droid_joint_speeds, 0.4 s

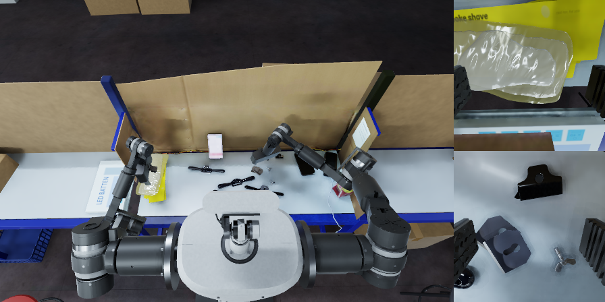R joints -36 77 30 -72 44 82 26, 588 -157 60, 23 9 -97, 37 -93 0, 70. L joints 49 79 -65 -91 -29 124 60, 474 426 114, -2 1 -100, -100 1 2, 80. Camera -171 21 1281, 56 1 -83, -1 -100 -2

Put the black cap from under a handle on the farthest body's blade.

[0.05, 0.13, 0.05, 0.44, 0.05, -0.20, -0.52, 0.13, 0.00, 0.00, 0.00, 0.00, 0.00, 0.00, 0.00, 0.00]
